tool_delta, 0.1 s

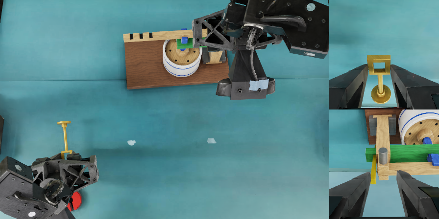R 123 636 320, -2 96 28, -100 -1 -5, 25. L -211 782 111, -9 86 50, -99 -2 -14, 24. Camera 837, 0 96 27, 100 0 0

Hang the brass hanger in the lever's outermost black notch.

R500500500500500500501 L500498495502501499476
